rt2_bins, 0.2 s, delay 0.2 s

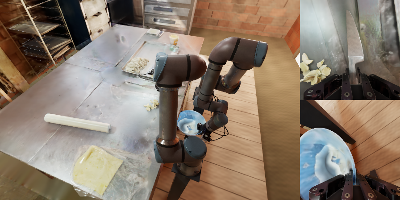R -43 -5 -110, 25 -17 -95, -79 53 -31, 6. L 362 -201 50, -2 6 -100, -11 -99 -6, 25. Camera 77 727 949, 25 -63 -73, -93 -37 0

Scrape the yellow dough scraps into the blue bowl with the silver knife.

0 128 128 128 128 128 128 255 137 131 134 155 141 165 255
